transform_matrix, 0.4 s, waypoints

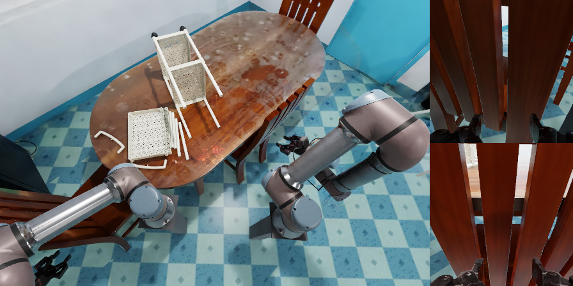R 455 -326 -40, 59 63 -50, 73 -68 -1, 64. L -221 797 -184, 82 -19 -55, -20 -98 3, 63. Camera -146 44 1021, 46 2 -89, 7 -100 2
right matrix: 0.348 0.732 0.586 0.455 0.365 -0.681 0.635 -0.326 0.864 -0.007 -0.504 -0.040; gripper: 0.064
left matrix: 0.541 -0.203 0.816 -0.221 -0.088 -0.979 -0.186 0.797 0.836 0.029 -0.547 -0.184; gripper: 0.063

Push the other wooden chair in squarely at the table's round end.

right matrix: 0.348 0.732 0.586 0.455 0.365 -0.682 0.634 -0.326 0.864 -0.007 -0.504 -0.040; gripper: 0.063
left matrix: 0.502 -0.447 0.740 -0.134 -0.251 -0.894 -0.370 0.918 0.827 0.000 -0.562 -0.098
